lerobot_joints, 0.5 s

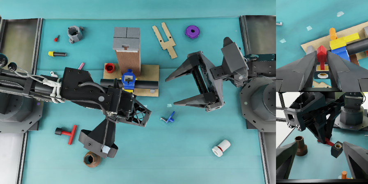R joints -14 -24 55 -54 -38 47, -14 -84 270, -28 96 -8, 96 28 -5, 59. L joints -9 12 -7 6 83 105, -47 47 189, 10 -3 -99, 43 90 2, 11. Camera -158 -3 784, 26 2 -96, 0 -100 -2
{"right_j1.pos": -14.4, "right_j2.pos": -23.7, "right_j3.pos": 54.7, "right_j4.pos": -53.6, "right_j5.pos": -38.3, "right_j6.pos": 46.9, "right_grip.pos": 88, "left_j1.pos": -9.3, "left_j2.pos": 11.7, "left_j3.pos": -6.8, "left_j4.pos": 6.3, "left_j5.pos": 83.4, "left_j6.pos": 104.6, "left_grip.pos": 16}

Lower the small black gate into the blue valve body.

{"right_j1.pos": -1.3, "right_j2.pos": -49.2, "right_j3.pos": 63.6, "right_j4.pos": -7.7, "right_j5.pos": -15.1, "right_j6.pos": 22.9, "right_grip.pos": 90, "left_j1.pos": -3.8, "left_j2.pos": 12.4, "left_j3.pos": -1.4, "left_j4.pos": 16.1, "left_j5.pos": 78.2, "left_j6.pos": 86.8, "left_grip.pos": 0}
